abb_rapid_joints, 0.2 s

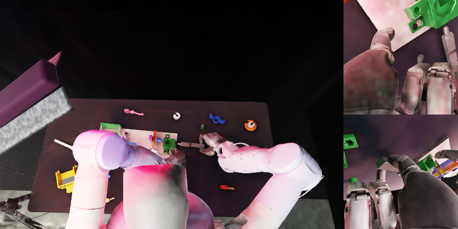R joints 115 -42 -72 104 -59 -38 -10, 415 -190 36, 5 34 -94, -99 14 0, 18, tips -49 -76 197, -46 -101 197, -28 -74 101, -8 -76 93, 11 -84 84. L joints 118 8 -61 106 -114 -5 -31, 353 -45 51, 55 14 -82, 22 -98 -2, 66, tips -56 58 198, -56 137 198, -28 79 96, -7 80 91, 12 87 82. Camera 74 -35 1201, 41 -1 -91, -3 -100 0
T_ROB_R: MoveAbsJ [115.2,-41.7,-71.9,103.5,-58.6,-38.2,-10.1], vmax, fine, tool0;
T_ROB_R: g_MoveTo 17.5;
T_ROB_R: Set_thumb [-48.7,-75.6,197.1];
T_ROB_R: Set_index [-45.7,-100.9,196.9];
T_ROB_R: Set_middle [-28.2,-74.5,100.9];
T_ROB_R: Set_ring [-8.4,-76.0,92.7];
T_ROB_R: Set_little [11.2,-84.0,83.8];
T_ROB_L: MoveAbsJ [118.3,7.5,-61.1,106.2,-114.2,-4.6,-31.1], vmax, fine, tool0;
T_ROB_L: g_MoveTo 66.5;
T_ROB_L: Set_thumb [-56.4,57.6,197.6];
T_ROB_L: Set_index [-55.5,136.9,197.7];
T_ROB_L: Set_middle [-27.7,78.8,96.3];
T_ROB_L: Set_ring [-6.9,80.3,90.8];
T_ROB_L: Set_little [12.4,86.7,82.1];

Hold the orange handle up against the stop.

T_ROB_R: MoveAbsJ [115.2,-41.7,-71.9,103.6,-58.6,-38.3,-10.1], vmax, fine, tool0;
T_ROB_R: g_MoveTo 0.0;
T_ROB_R: Set_thumb [-48.8,-75.5,197.2];
T_ROB_R: Set_ring [-8.4,-75.9,92.8];
T_ROB_L: MoveAbsJ [118.3,7.6,-61.2,106.2,-114.2,-4.6,-31.1], vmax, fine, tool0;
T_ROB_L: g_MoveTo 67.9;
T_ROB_L: Set_thumb [-56.3,57.8,197.7];
T_ROB_L: Set_index [-55.3,136.3,197.7];
